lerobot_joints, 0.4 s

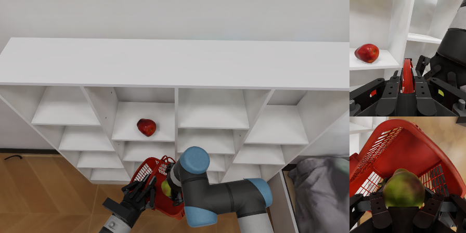R joints -170 -101 98 -89 -75 85, 377 18 130, -2 26 -97, -97 -26 -5, 51. L joints -244 -130 148 -189 -55 -17, 385 85 202, 87 -48 -12, -45 -87 20, 14. Camera 155 -7 971, 54 1 -84, 2 -100 0
{"right_j1.pos": -170.3, "right_j2.pos": -101.1, "right_j3.pos": 97.9, "right_j4.pos": -88.5, "right_j5.pos": -74.9, "right_j6.pos": 84.8, "right_grip.pos": 59, "left_j1.pos": -244.0, "left_j2.pos": -130.4, "left_j3.pos": 147.8, "left_j4.pos": -188.6, "left_j5.pos": -55.0, "left_j6.pos": -16.9, "left_grip.pos": 17}

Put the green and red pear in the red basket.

{"right_j1.pos": -169.6, "right_j2.pos": -100.3, "right_j3.pos": 101.5, "right_j4.pos": -92.7, "right_j5.pos": -75.0, "right_j6.pos": 85.5, "right_grip.pos": 12, "left_j1.pos": -244.0, "left_j2.pos": -130.4, "left_j3.pos": 147.8, "left_j4.pos": -188.6, "left_j5.pos": -55.0, "left_j6.pos": -16.9, "left_grip.pos": 0}
